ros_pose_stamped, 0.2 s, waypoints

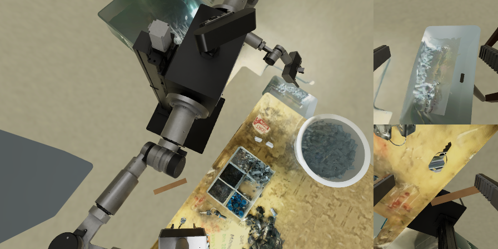R 253 -594 90, 0 0 -100, -90 -43 0, 82. L 603 405 -185, 76 3 -65, 2 -100 -2, 92. Base. Head -40 52. Camera 156 -342 972, -7 16 -98, 91 41 0
right_pose: {position: {x: 0.2534, y: -0.5943, z: 0.0904}, orientation: {x: -0.846, y: 0.534, z: 0.001, w: 0.002}}
right_gripper: {position: 0.0823}
left_pose: {position: {x: 0.6033, y: 0.4055, z: -0.1851}, orientation: {x: -0.909, y: -0.006, z: -0.415, w: 0.016}}
left_gripper: {position: 0.0920}
base: {forward: 0.0000, left: 0.0000, turn_left: 0.000}
head: {pan: -0.697, tilt: 0.900}

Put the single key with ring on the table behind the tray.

right_pose: {position: {x: 0.2533, y: -0.5945, z: 0.0779}, orientation: {x: -0.780, y: 0.626, z: 0.000, w: 0.001}}
right_gripper: {position: 0.0425}
left_pose: {position: {x: 0.6031, y: 0.4055, z: -0.1853}, orientation: {x: -0.910, y: -0.005, z: -0.415, w: 0.016}}
base: {forward: -0.0002, left: -0.0001, turn_left: 0.000}
